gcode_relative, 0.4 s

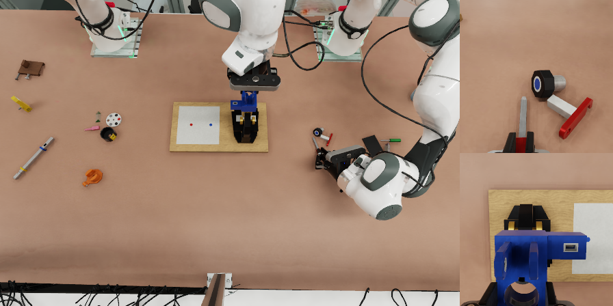R 407 83 272, 0 -1 -100, 0 -100 1, 46. L 520 380 25, -73 -22 -64, -28 96 0, 13. Camera 840 27 936, -32 0 -95, -1 100 0

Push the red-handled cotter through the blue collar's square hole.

T1 G91 G1 X-1.1 Y0.6 Z-1.7 A-0.2 B-0.1 C0.1 S6.2
T2 G91 G1 X0.0 Y0.0 Z0.0 A0.0 B0.0 C0.0 S0.3
